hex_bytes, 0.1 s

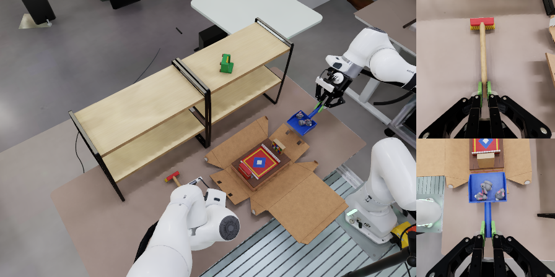R 455 1001 793, -43 84 -34, -62 0 79, 15. L -54 1131 420, -34 81 48, 82 0 57, 12. Camera 1150, 0 84 54, 100 0 0

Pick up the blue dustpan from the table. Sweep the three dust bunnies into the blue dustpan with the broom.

800800800800800800FFF800800800800800800F82
